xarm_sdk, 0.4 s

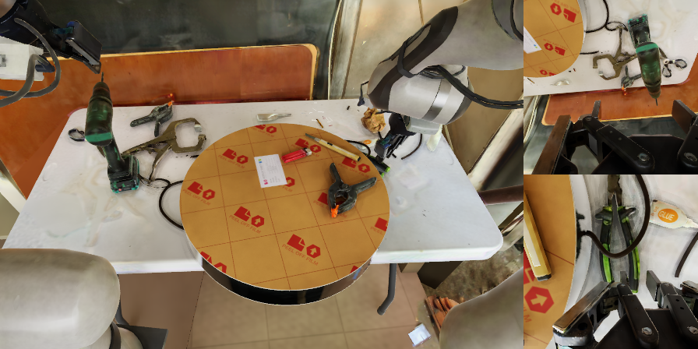R 554 -265 46, 6 13 -99, 71 -70 -5, 30. L 354 361 396, 50 0 -87, -2 100 -1, 88. Camera -116 -4 694, 66 7 -75, 10 -100 -1
right.set_servo_cartesian([553.8, -264.9, 46.4, -177.2, -7.9, 45.0])
right.set_gripper_position(288)
left.set_servo_cartesian([354.4, 360.6, 396.1, -179.3, 29.8, -178.7])
left.set_gripper_position(849)

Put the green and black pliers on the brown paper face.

right.set_servo_cartesian([552.5, -263.3, 26.7, -175.8, -7.9, 44.9])
right.set_gripper_position(287)
left.set_gripper_position(850)
